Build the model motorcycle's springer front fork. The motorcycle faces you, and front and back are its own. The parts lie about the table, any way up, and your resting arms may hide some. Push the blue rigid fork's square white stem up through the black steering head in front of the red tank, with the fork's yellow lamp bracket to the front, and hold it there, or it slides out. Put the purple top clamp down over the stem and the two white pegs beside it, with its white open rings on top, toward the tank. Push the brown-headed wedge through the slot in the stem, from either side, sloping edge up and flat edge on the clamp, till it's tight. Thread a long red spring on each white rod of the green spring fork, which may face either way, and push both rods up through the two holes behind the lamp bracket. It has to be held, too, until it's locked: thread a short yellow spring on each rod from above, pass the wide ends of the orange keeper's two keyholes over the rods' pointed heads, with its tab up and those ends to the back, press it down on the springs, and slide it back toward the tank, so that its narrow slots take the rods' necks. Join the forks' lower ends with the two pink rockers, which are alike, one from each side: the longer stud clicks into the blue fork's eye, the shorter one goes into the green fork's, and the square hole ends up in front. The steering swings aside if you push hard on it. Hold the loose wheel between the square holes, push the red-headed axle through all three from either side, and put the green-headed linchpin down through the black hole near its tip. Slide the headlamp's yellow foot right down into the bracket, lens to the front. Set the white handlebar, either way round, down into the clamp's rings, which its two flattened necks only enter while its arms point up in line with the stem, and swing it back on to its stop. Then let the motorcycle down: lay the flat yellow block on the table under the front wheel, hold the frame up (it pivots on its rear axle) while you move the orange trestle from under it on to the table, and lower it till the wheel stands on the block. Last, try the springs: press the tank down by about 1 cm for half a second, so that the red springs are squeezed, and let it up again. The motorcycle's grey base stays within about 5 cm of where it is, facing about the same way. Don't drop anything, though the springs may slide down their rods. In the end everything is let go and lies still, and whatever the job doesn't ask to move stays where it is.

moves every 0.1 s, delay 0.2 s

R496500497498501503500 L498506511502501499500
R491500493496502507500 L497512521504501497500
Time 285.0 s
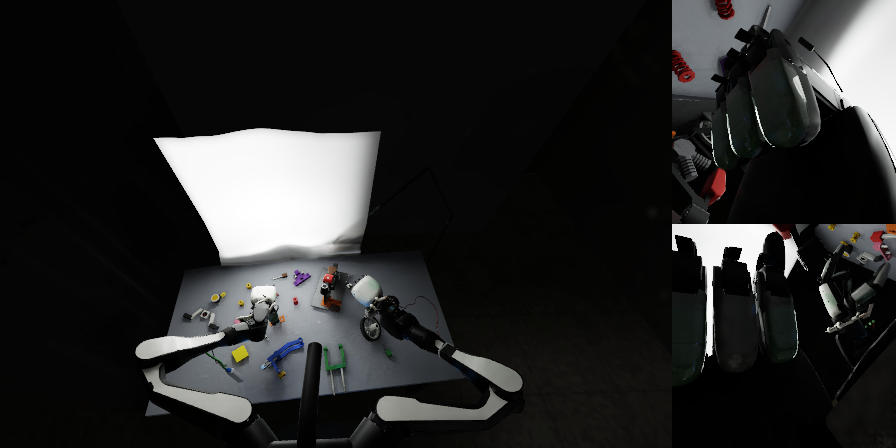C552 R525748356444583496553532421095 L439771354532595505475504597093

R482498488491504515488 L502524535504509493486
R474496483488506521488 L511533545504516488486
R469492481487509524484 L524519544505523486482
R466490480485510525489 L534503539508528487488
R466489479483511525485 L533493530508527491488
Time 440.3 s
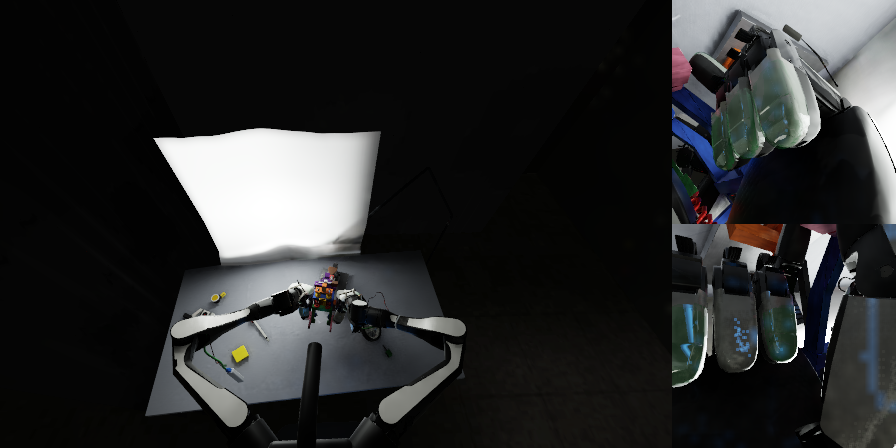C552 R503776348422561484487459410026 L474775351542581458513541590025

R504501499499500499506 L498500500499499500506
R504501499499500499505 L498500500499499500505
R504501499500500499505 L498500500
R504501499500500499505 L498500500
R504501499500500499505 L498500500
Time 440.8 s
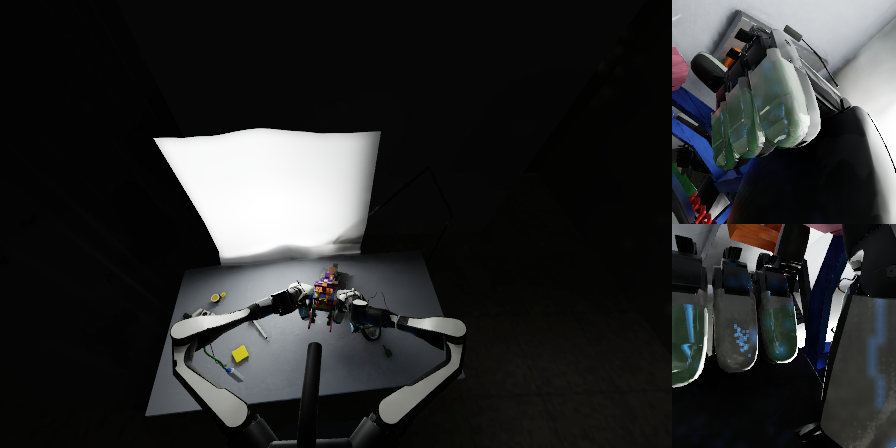C552 R504776348422561484487459410029 L474775351542580457513541590029

R503501500 L498500501
R502501500 L498500501
R502501500 L498500501
hold
hold
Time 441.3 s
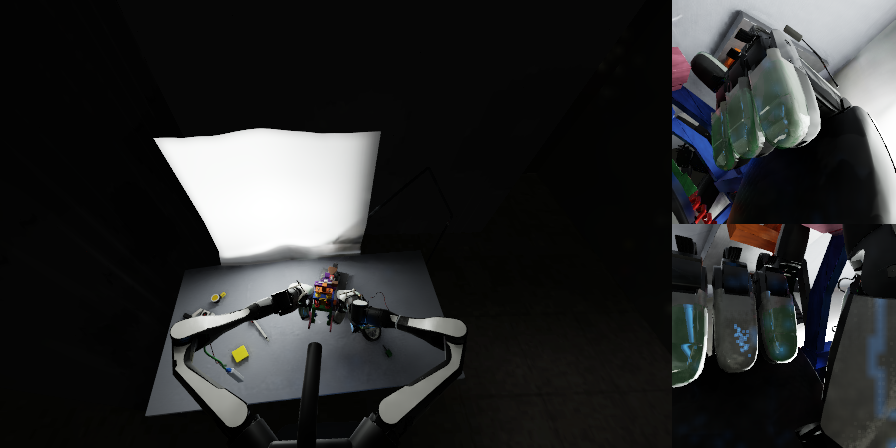C552 R504776348422560484487459410030 L474775351542580457513541590029

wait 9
R509496500 L493494504
R517492500 L485489508
R529493490495501499500 L471489517502500500500
R538495479491503498500 L460493523504500500500
R522498458483506501500 L454519521507504500506
R505501441476507504500 L452543516511509500506
R484496435473505509500 L450550507511512498506
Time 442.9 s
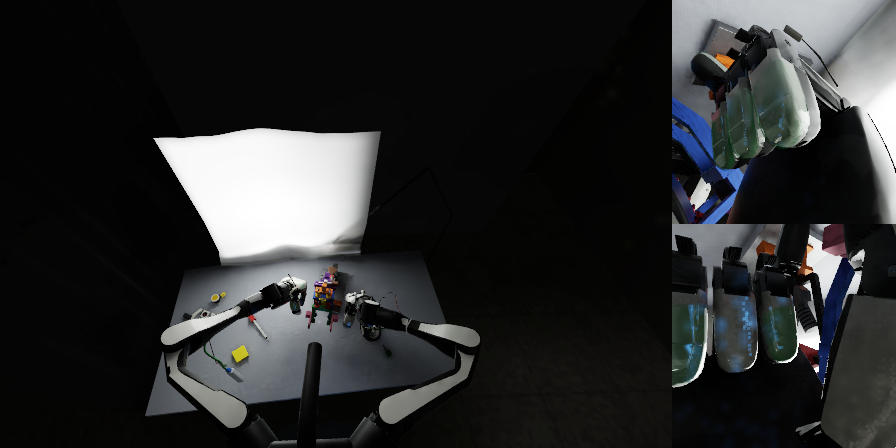C552 R514774340423560478486450415030 L464772357539582459519537591029

R473490438473506512500 L451543504512515495506
R467482444474507514500 L450525506512513492506
R464477447475508514500 L448512507511512492506
R461470453475510515500 L439500509514517497506
R461466456474510516500 L438491509512515495506
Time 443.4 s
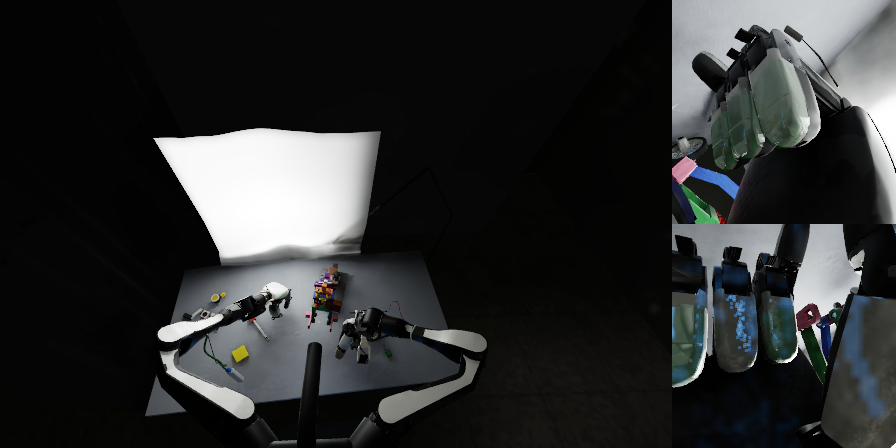C552 R503769310411530466491415448030 L443790359540585466541517590032

R461461465474511516500 L435484506510516497505
R461459471474513515500 L434480503509517499505
R463456480474515514500 L445486498506516501505
R465455484473515514500 L457494494503515502505
R468457494473517513500 L478504492501510502500
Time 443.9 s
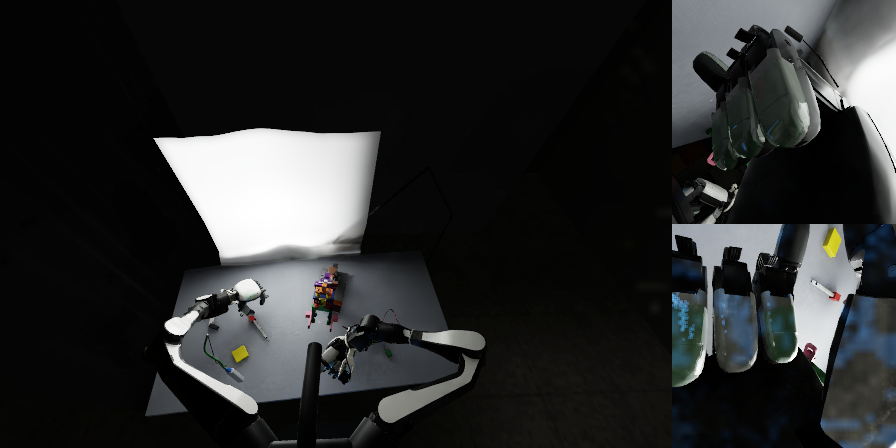C552 R484750293402491484510401492030 L415785362537588470566498575033

R471459501473518511500 L493512492500505501500
R475463509473518510500 L501509495
R477466513473518509500 L501505497
R481472520473520507500
R484476523473520506500
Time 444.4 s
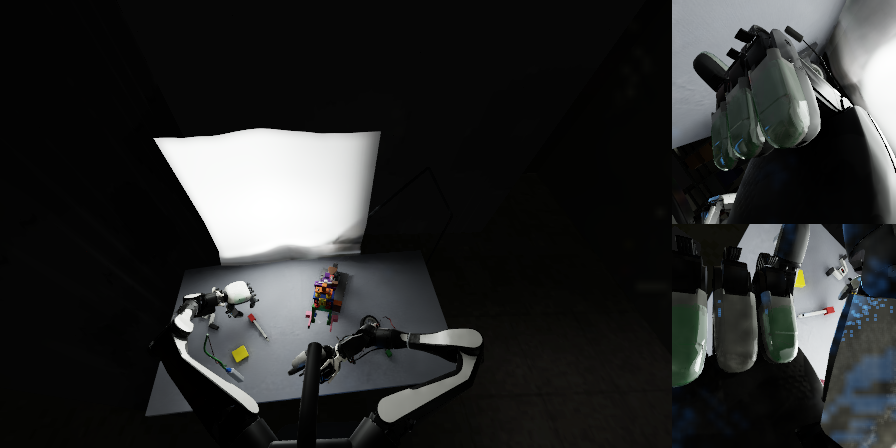C552 R469729294407473526535412532030 L407786359531589467574498567034

R488484528473520504500
R490490529473520503500
R494498531473520502500
R497503531473520501500
R501512531473521498500
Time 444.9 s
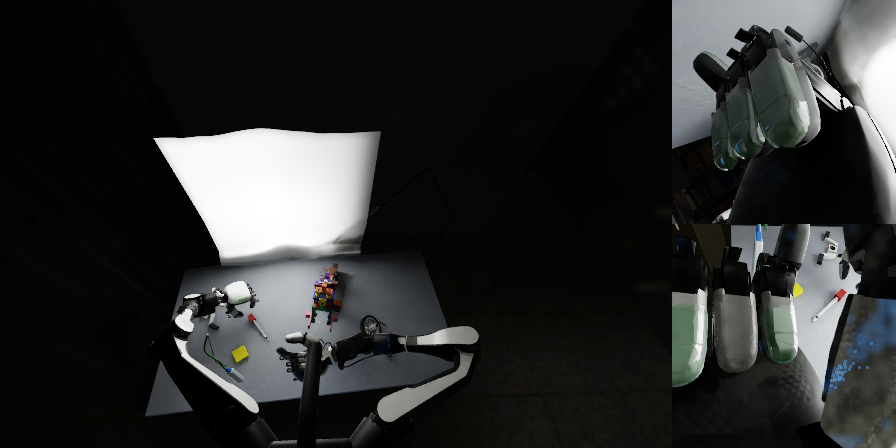C552 R463720308427490568558438553030 L407786359531589467574499567034

R504517529474520498500
R507523525474520497500
R510529524473521495500
R514535519474520493500
R517538515474520492500
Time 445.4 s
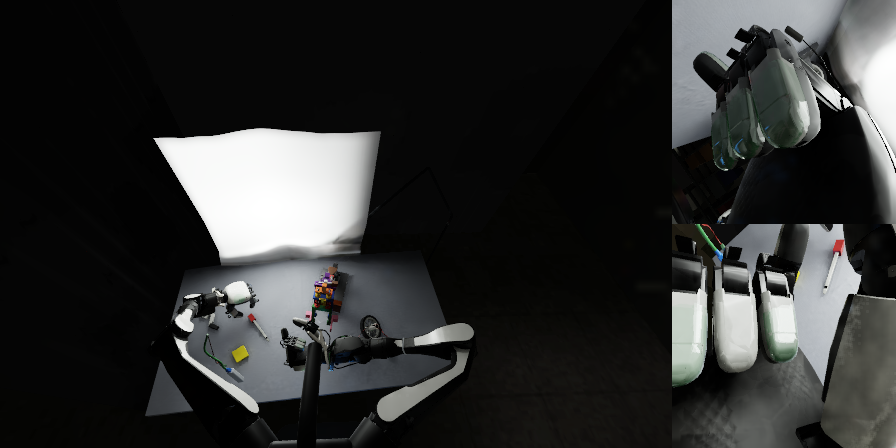C552 R465729324458531585577462552030 L407786359531589467574499567034

R521542509474520490500
R524544505475520489500
R524540500479518489500
R523536496482515489500
R522531493485513490500
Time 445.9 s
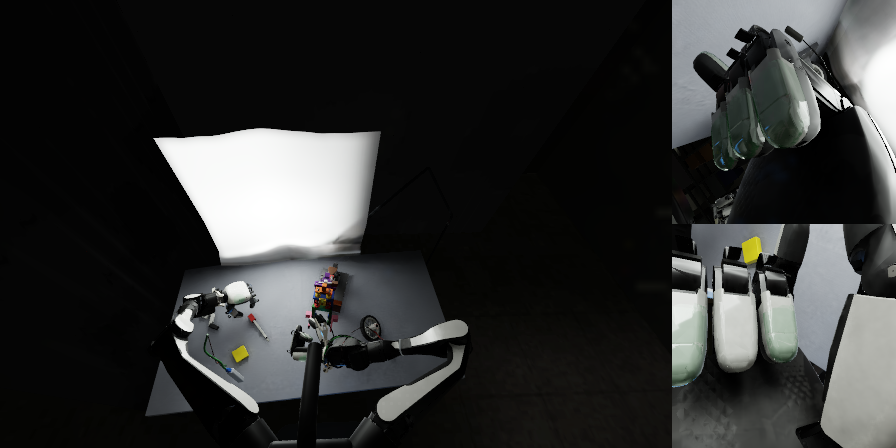C552 R476749331496571570589470535030 L407786359531589467574499567034

R522528492486512490500
R522526491488511489500
R523525490488511489500
R524523490489510489500
R526523490490511488500
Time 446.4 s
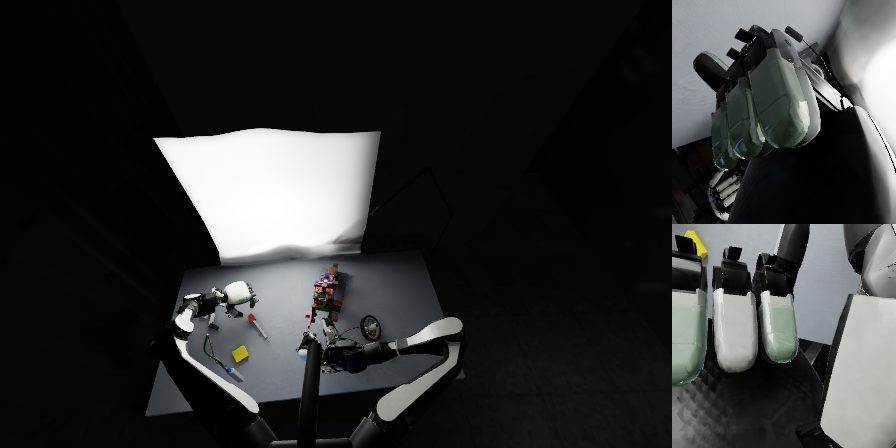C552 R488764327525585547589462523030 L407786359531589467574499567034

R529521490491511486500
R530520490492510485500
R538519490493512482500
R545519491494513477500
R542512505500509476500
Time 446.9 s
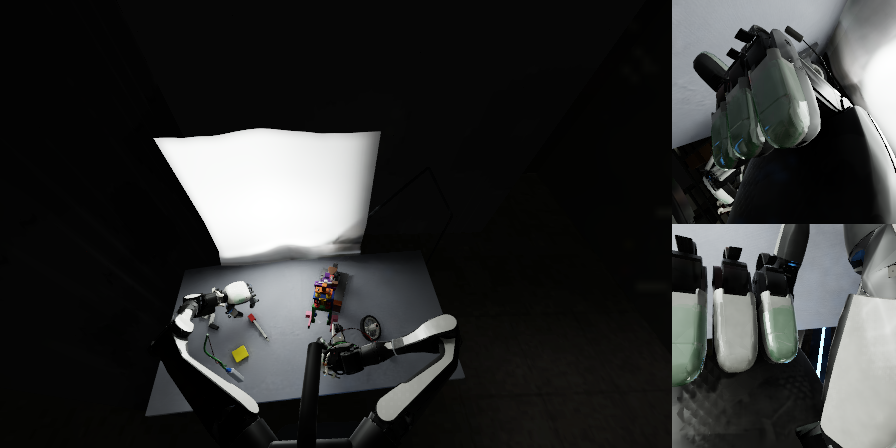C552 R503775322551582524582445514030 L407786359531589467574499567034

R536506518506504477500
R524503527510500484500
R515502530511497489500
R511503523508497494500
R511505515504499497500
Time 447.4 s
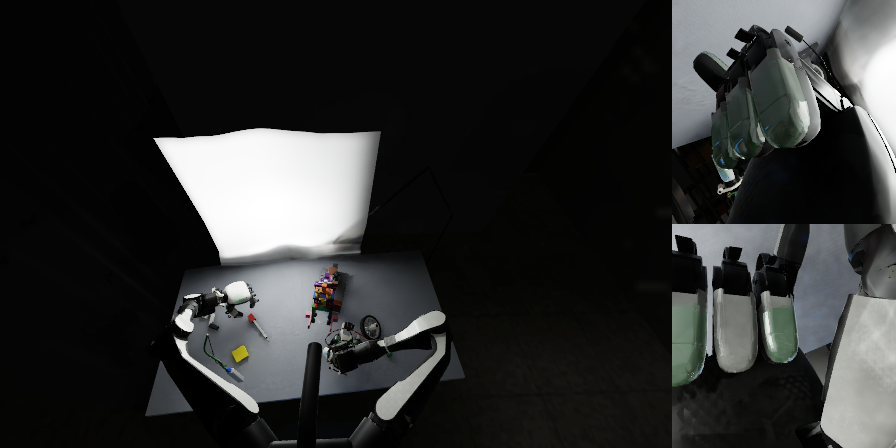C552 R521779328578558522560420501030 L407786359531589467574499567034

R507504507
R504502503
hold
hold
hold
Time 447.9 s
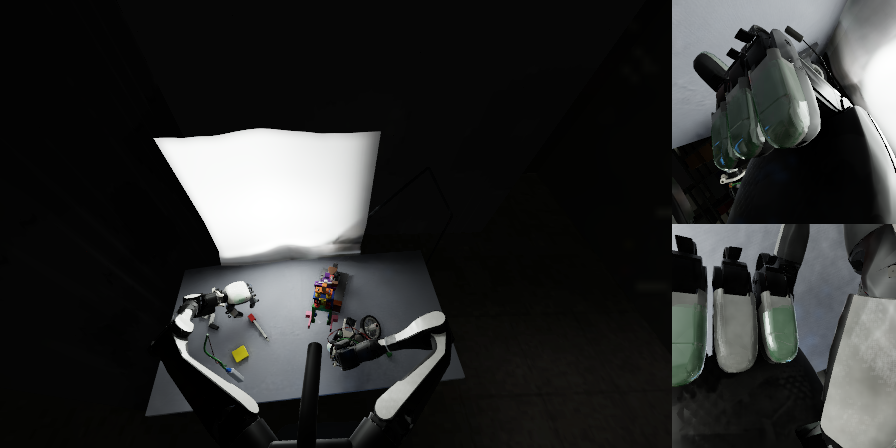C552 R524780333580554526556417498030 L407786359531589467574499567034

R507504503
R512508505
R513507504
R512506503
R510506503
R509506503
R507504503
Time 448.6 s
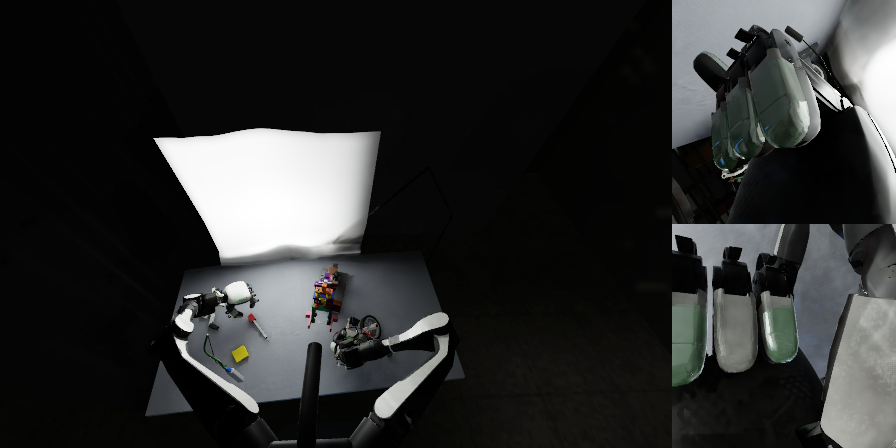C552 R528783334580554527556417498030 L407786359531589467574499567034

R506503503
R507503503
R508504503
R507504502
R504503501500500500469
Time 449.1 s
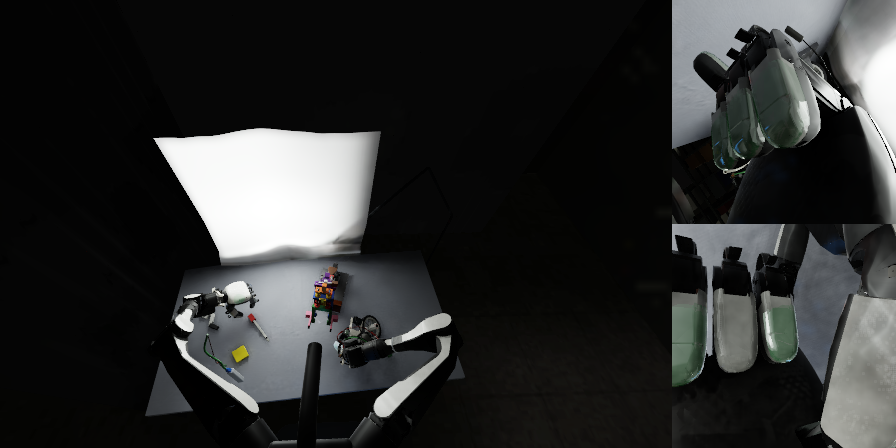C552 R531785335580554526556417498030 L407786359531589467574499567034

R502501501500500500469
R501500501500500500482
R501500501500500500489
R501500501500500500489
R500500500500500500489
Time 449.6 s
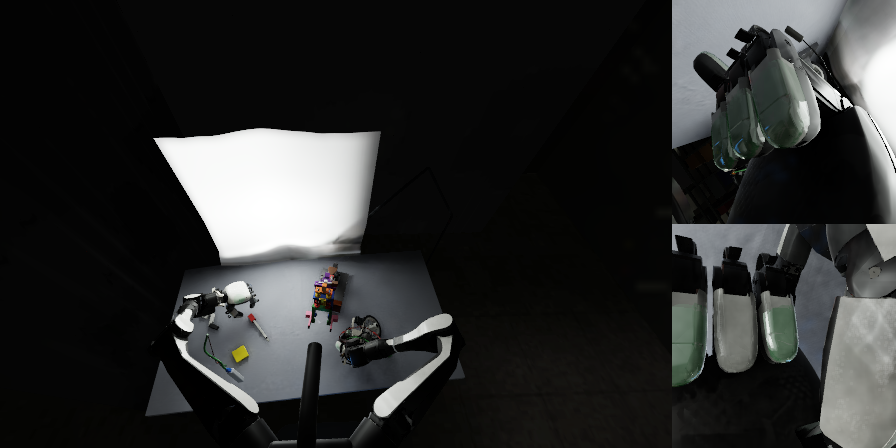C552 R532786336580554527556417498015 L407786359531589467574499567034

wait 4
R498489499500500501490
R496478498
R479467485500499511490
R463461473501498519490
R452464461499497524490
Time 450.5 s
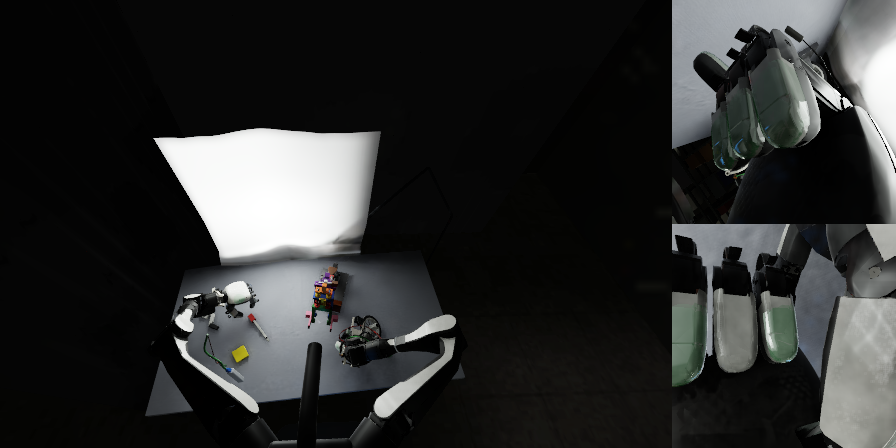C552 R531782334579556526558419499015 L407786359531589467574499567034

R448468456498496526490
R448474454497495526490
R449479451496494525490
R450487459497495524490
R450493467498495523490
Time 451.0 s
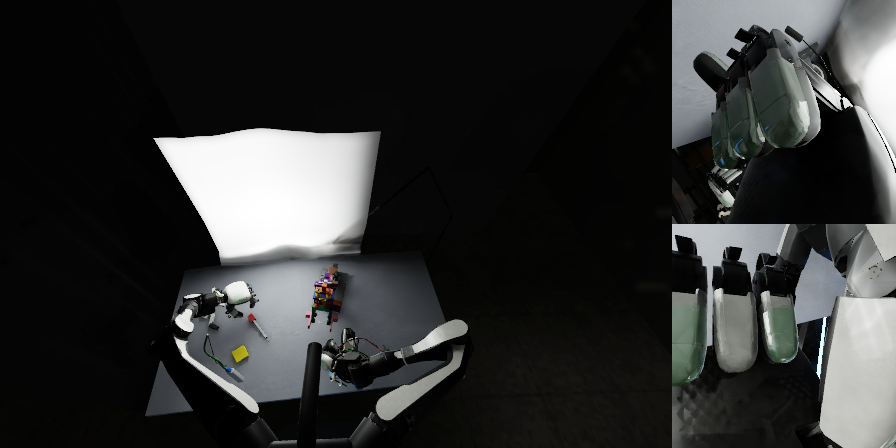C552 R509767316549584524586449501015 L407786359531589467574499567034

R459505488505497518490
R467513507511500513490
R478518516515504509490
R482517517518506509490
R488511512518505509490
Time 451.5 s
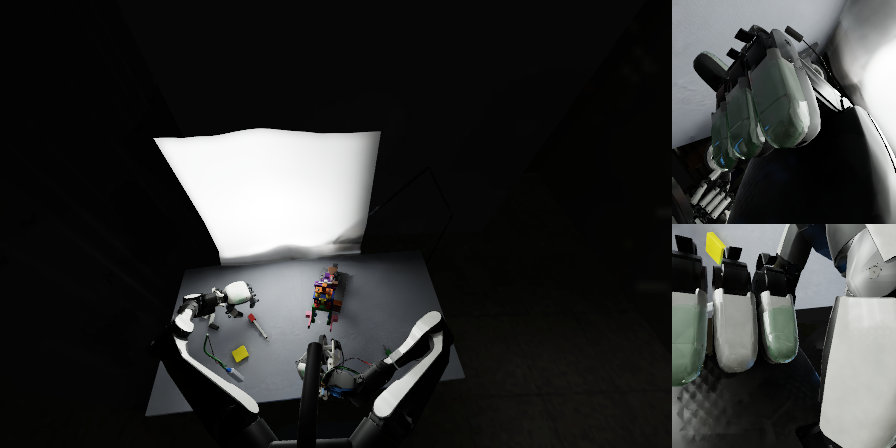C552 R489766312518592534598481498015 L407786359531589467574499567034

R492508506516504508490
R497502503516504506490
R499497503517505506490
R500493501516504505490
R501492500514503503490
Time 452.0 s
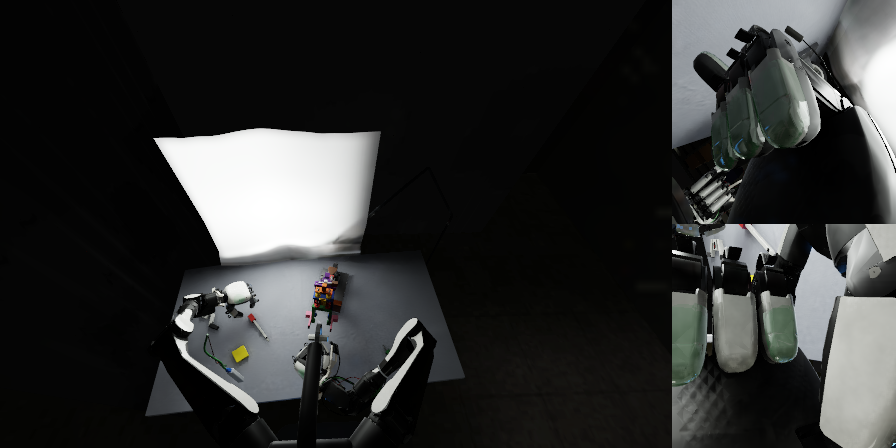C552 R485768319510578562599498486015 L407786359531589467574499567034

R500494500509502502490
R500496500506501501490
R500497500503500500490
hold
hold
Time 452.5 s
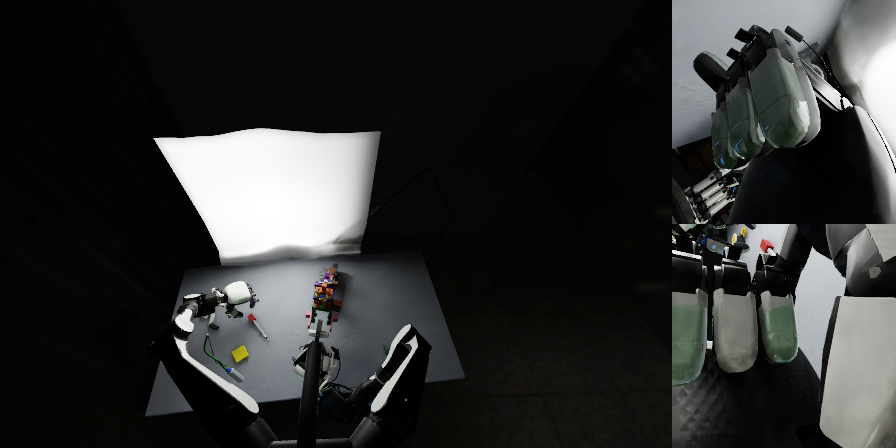C552 R485765319510566574598504483015 L407786359531589467574499567034

R499498500
R499498500
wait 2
R500498503501501501490
R500498506
R500498507500502501490
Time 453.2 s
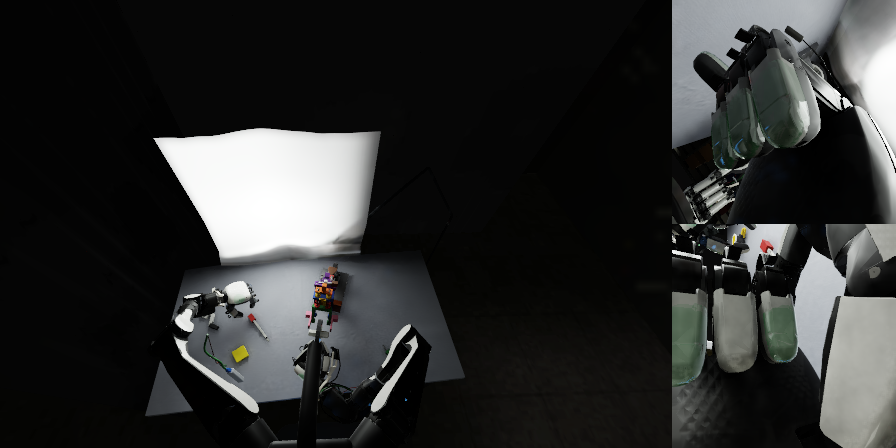C552 R485764319510566575598504483015 L407786359531589467574499567034

R500499507
R500500506
R501501506
R501503506
R501503506
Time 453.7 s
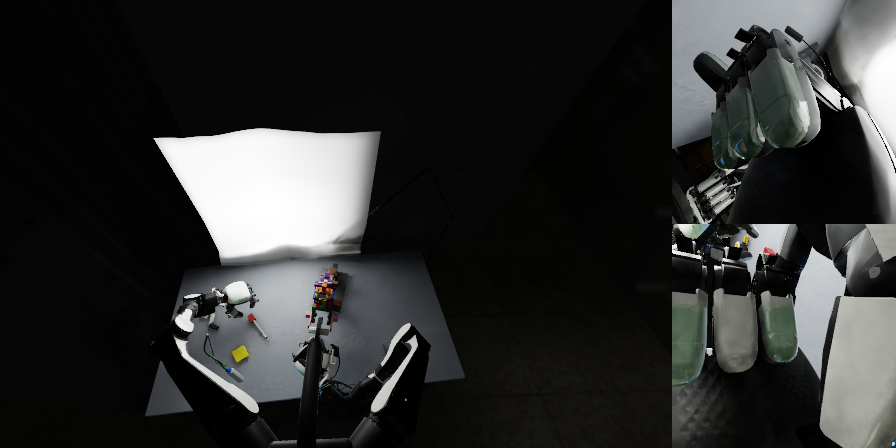C552 R485764322511566574598506481015 L407786359531589467574499567034

R501503506
R501503507
R501503507
R501502506
R501502506
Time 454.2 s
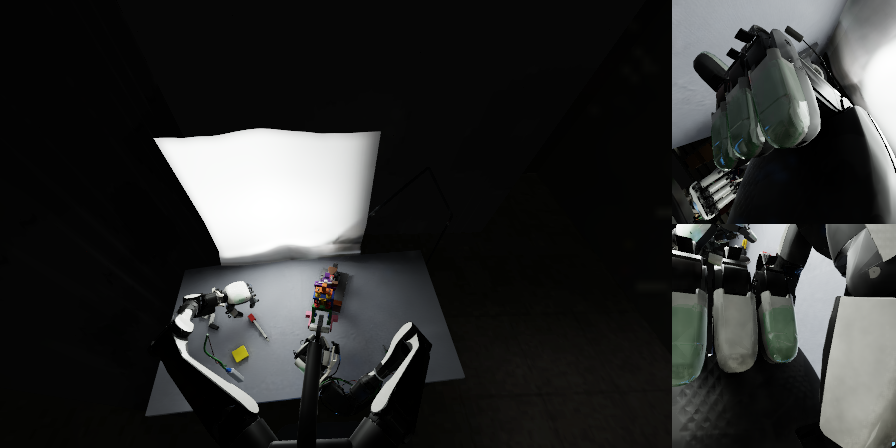C552 R486765325511566574598506481015 L407786359531589467574499567034

R501503507
R501503506
R501501503
hold
hold
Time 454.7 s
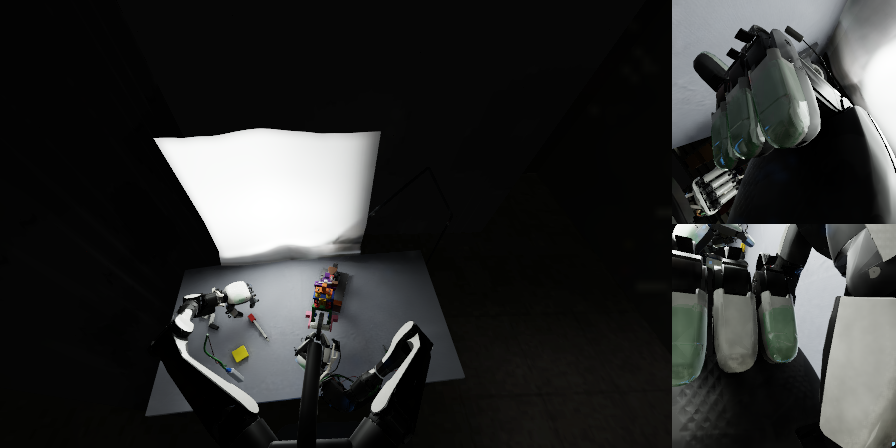C552 R486766327511566574598506480015 L407786359531589467574499567034

hold
L503508497
L505514495
L505514494
L506513494
L506511495
L505510496
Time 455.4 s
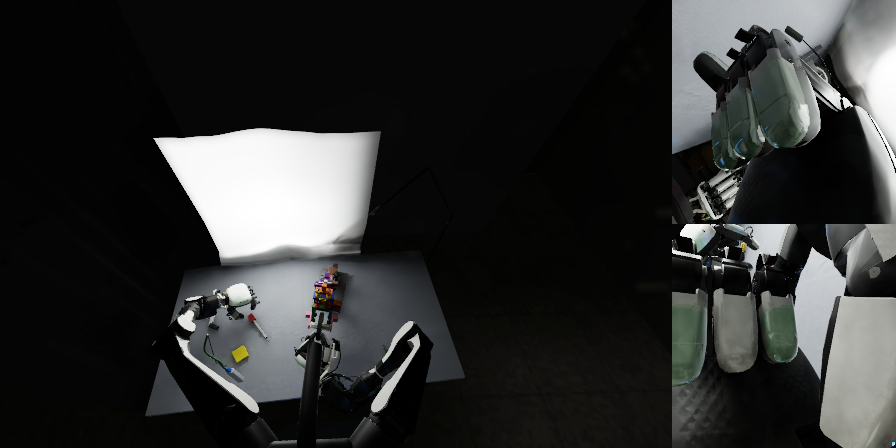C552 R486766327511566575598505481015 L408790358531590468574498567034

L504508496
L503508496498500500500
L503508496
L503508497
L502507498
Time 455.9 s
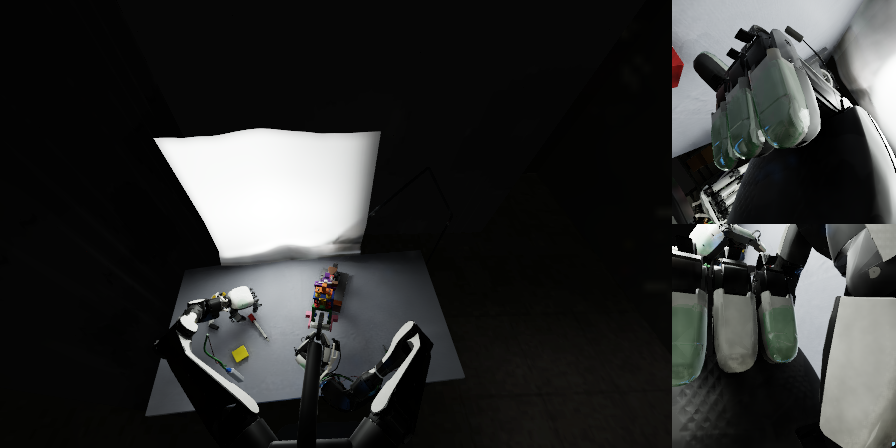C552 R486766327511566575598505481015 L409794357531589467574499567034

L501505499500499500464
L501503500500499500464
L501501499500500500479
L500501499500500500485
L500501499500500500485
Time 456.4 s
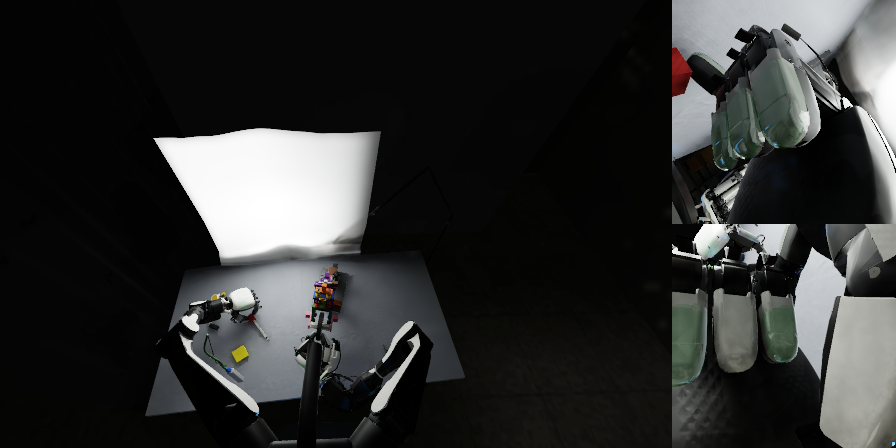C552 R486766327511566575598505481015 L410796356531589467574499567018

L501501499500500500485
hold
hold
hold
hold
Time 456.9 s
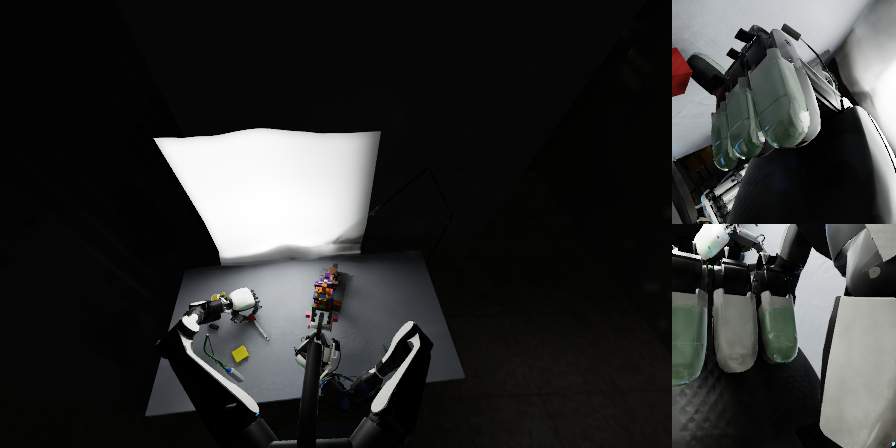C552 R486766327511566575598505481015 L410796356531589467574499567018

L501490501
L502479503500499500490
L511476509500491501490
L518477517500483501490
L526482516498477501490
L529485513496475501490
L531481502492474501490
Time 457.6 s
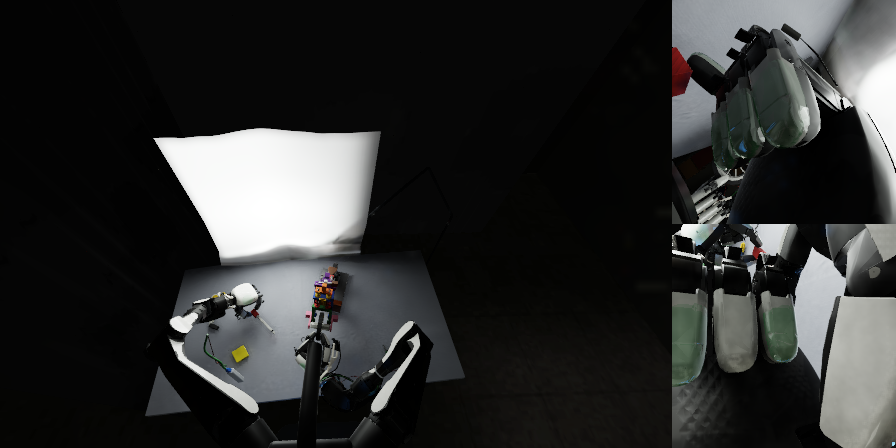C552 R486766327511566575598505481015 L415789360534590471562502578018

L532476494489472500490
L527469480485476501490
L524465468481479500490
L514467467484489505490
L517468462481490499490
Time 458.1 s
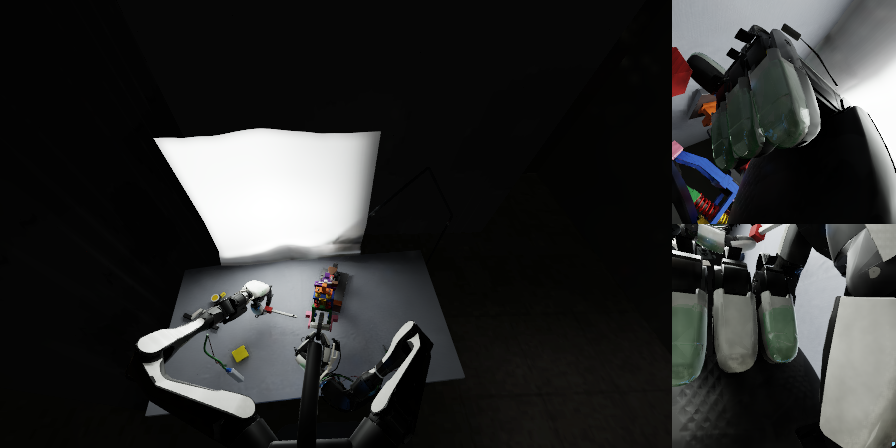C552 R486766327511566575598505481015 L430780357543586472524519595018

L519476470486495501490
L518484480491499504490
L516492489496500503490
L516496495
L509499498
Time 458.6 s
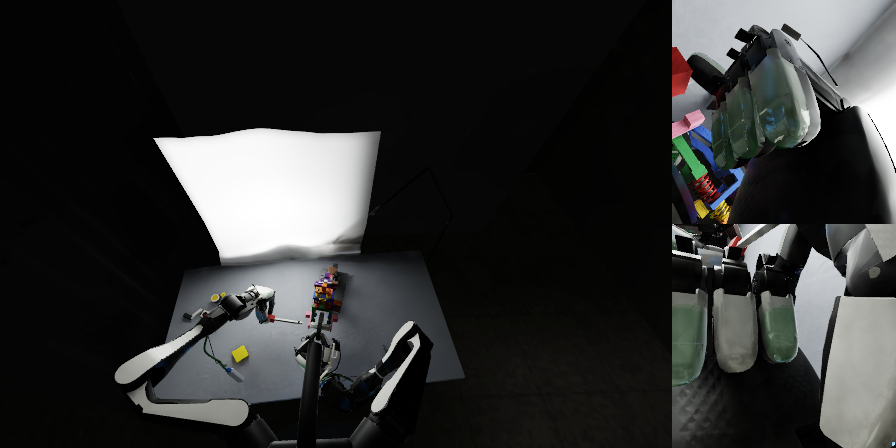C552 R486766327511566575598505481015 L437768344542581458511541591018

L503499500
hold
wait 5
R500500501 L503500501
L506500500
L505500500
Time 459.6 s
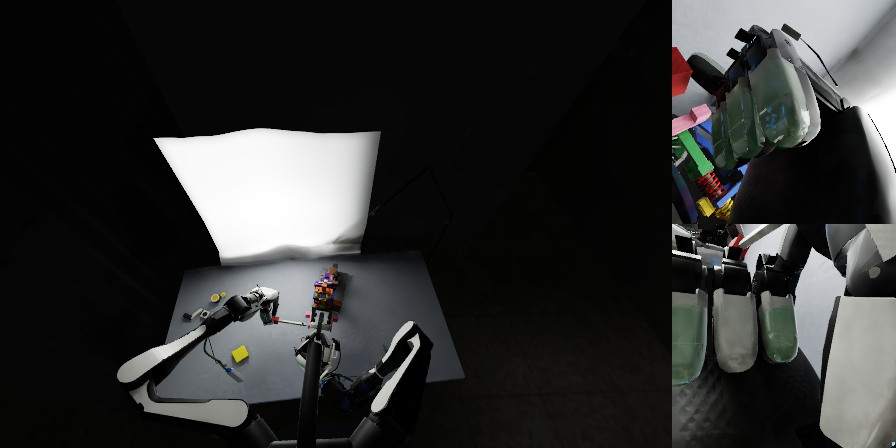C552 R486766327511566574598505481015 L440768343541581458512541590018

L506500499
L506500499
L506500498
L507500498
L508500499
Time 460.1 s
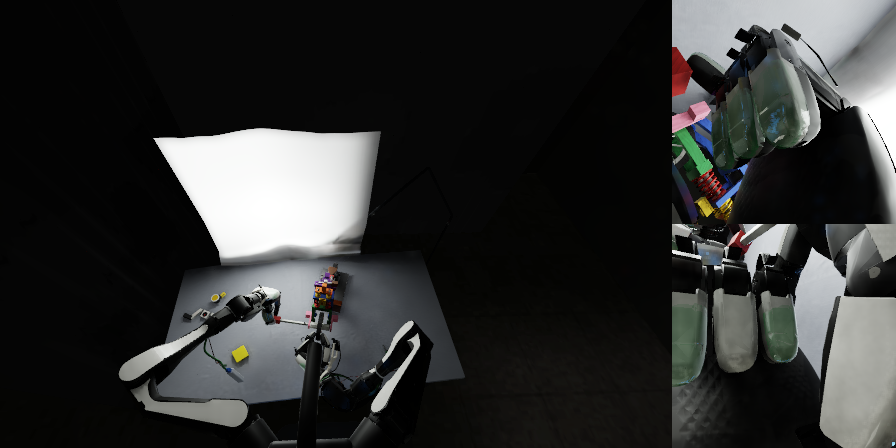C552 R486766327511566574598505481015 L442768343541581458511541590018

L508500499
L509500499500502499490
L510499499500503498490
L511499499500502497490
L513499498499501497490
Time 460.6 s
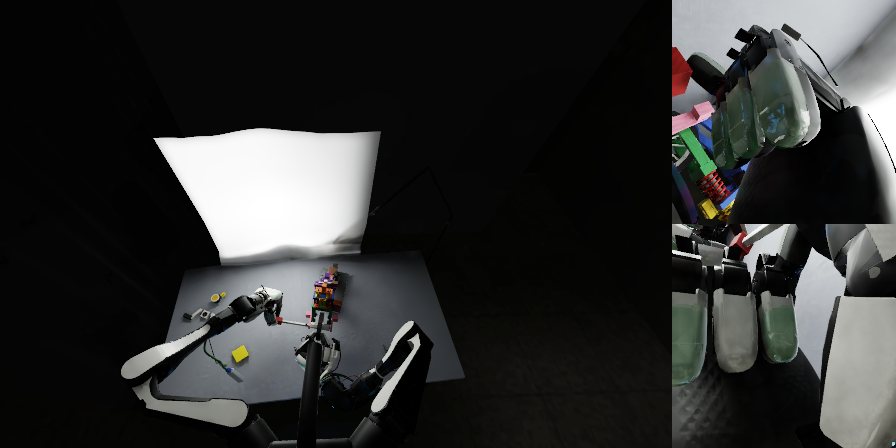C552 R486767327511566574598505481015 L444768343540581458512541590018

L512499498499501497490
L512499499500501497490
L511499499500501496490
L511499498499501496490
L511498498499501496490
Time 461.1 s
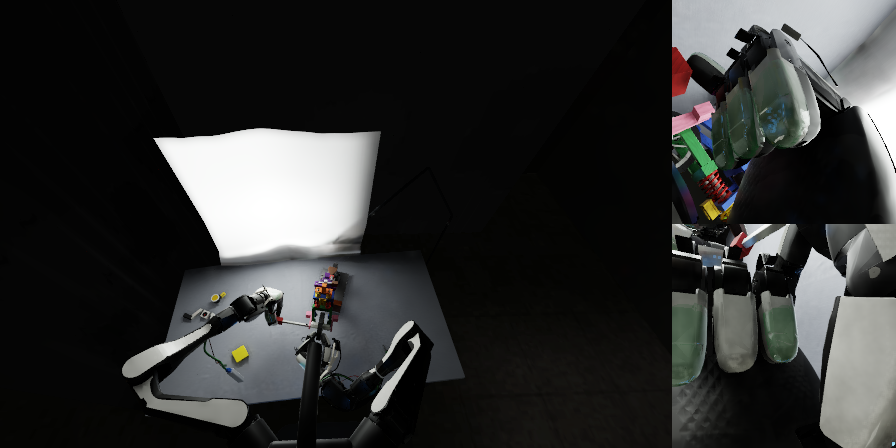C552 R486767327512566574598505480015 L444768343539582457512542590018

L511498498500501497490
L510499498500501497490
L510499499500501497490
R500500500 L500500500500500500490
hold
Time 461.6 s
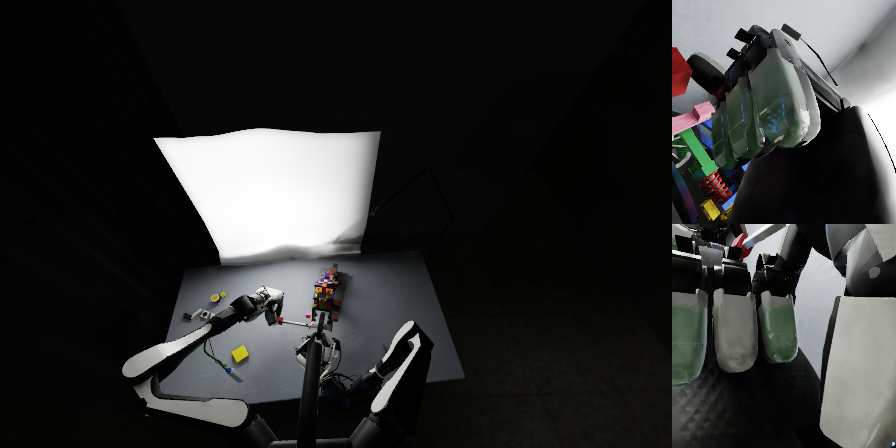C552 R487767328512566574598505480015 L444769343539581457512541590018

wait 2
L500500500
L498500500499499499490
L499500500
L500500500499498499490
L501501500
R500501500
L503500500499500499490
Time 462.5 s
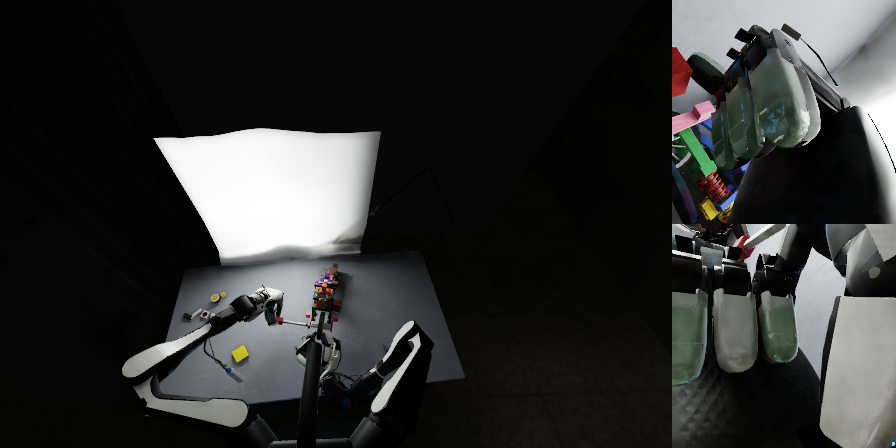C552 R487766328512565575598505480015 L444769343540581457512542590018

L504500500
L507500499
L510500498500502498490
L510499498500503497490
L509499498500502497490
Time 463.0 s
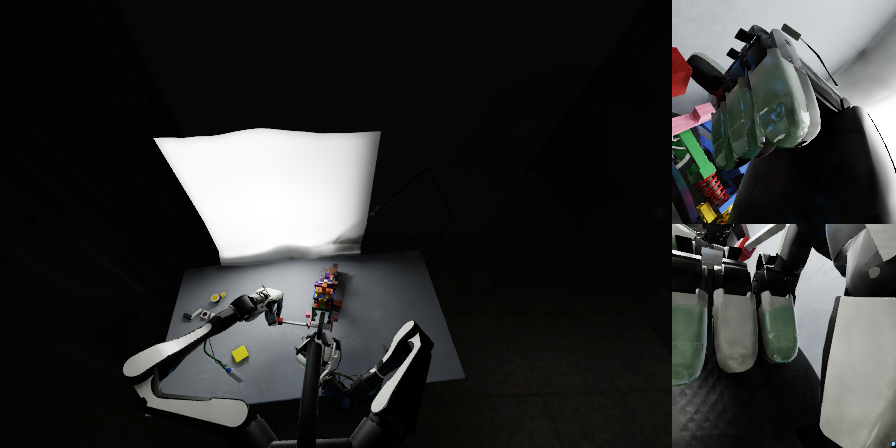C552 R487766328512565575598505480015 L444769342540580456511543589018

L509499497
L509499497
L509499497
L509499497
L509499497
L509499497
L509499497
R501501499 L504498499
R502503498 L500498500
R502503498500500499490 L497498500
R502504498 L495498500499499499490
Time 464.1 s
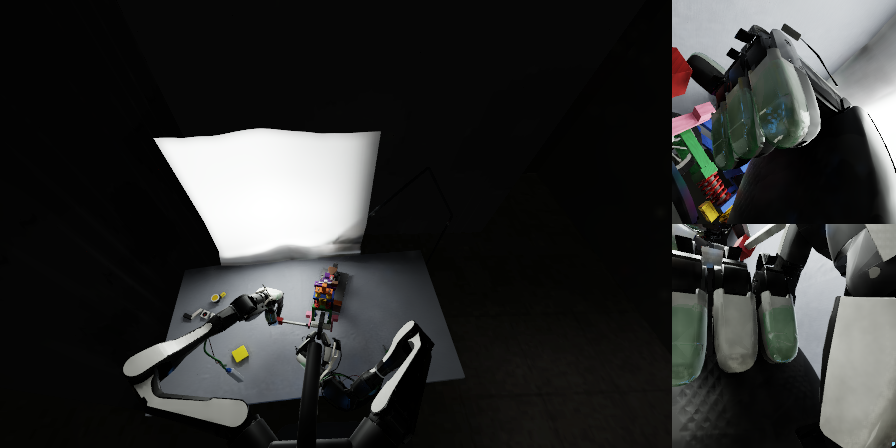C552 R487766328511565575598505480015 L444769343540580456513543589018

R502505498498500499490 L492499501
R502505498 L489500502
R503504498 L488500502
R504503498500500499490 L489501502
R504504498500499499490 L490501501
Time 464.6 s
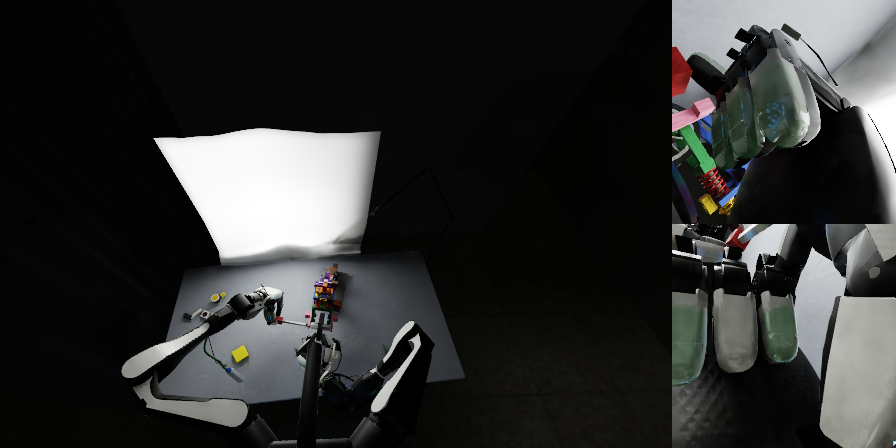C552 R486767327511566574598505482015 L444768343542579455515543589018

R504503499 L491501501500499503490
R503502500 L491501501
R504501501 L491501501
R504500502 L491501501
R504500502 L493501501
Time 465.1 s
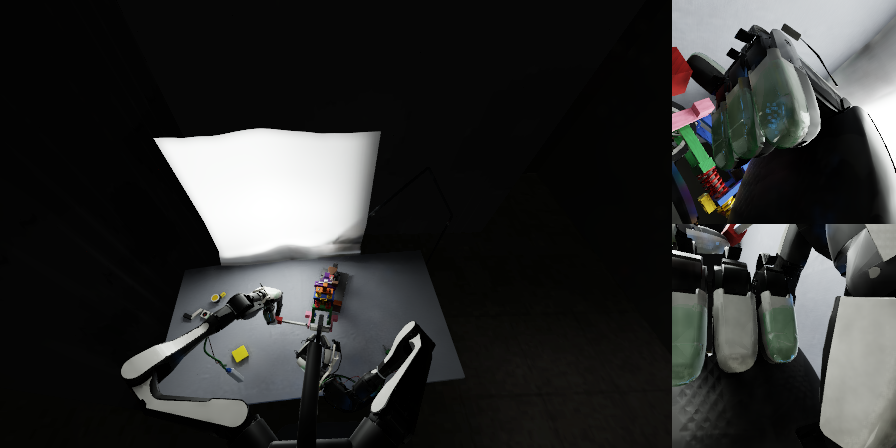C552 R486768326509566574599504484015 L444768343542578455515543589018

R505500502 L495501501
R504501501 L497501501
R503500501 L498501500
hold
hold
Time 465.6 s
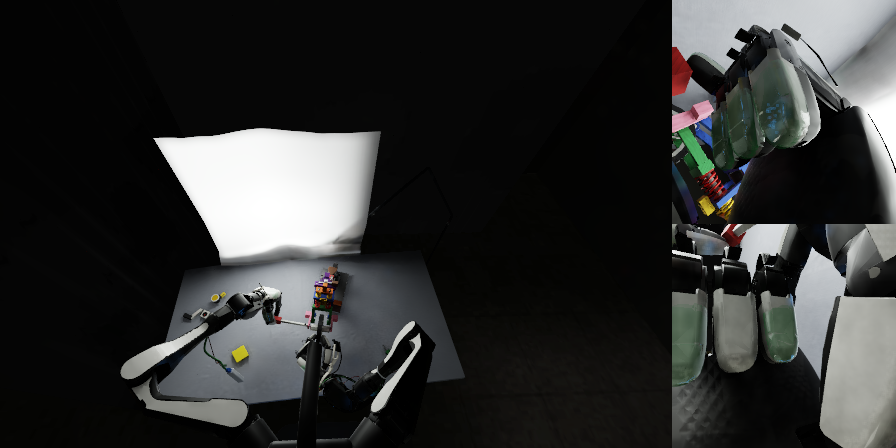C552 R486768326509566574599504484015 L443768343542579455514543589018

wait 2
R500499500 L501499498500499501490
R501498500500499502490 L501498496501498501490
R500497500500499503490 L502497494501498502490
R500496500500499503490 L502497494501498502490
R499497500 L502498496
R499498500 L501499497
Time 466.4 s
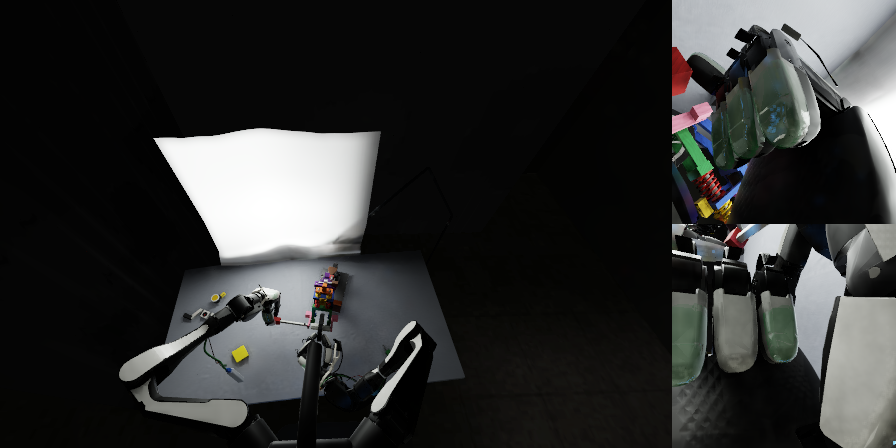C552 R487768327508566574598507484015 L442768342541580457509543590018

hold
hold
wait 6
R500500499 L502502501
R500501499 L504503501500501499490
L504503502
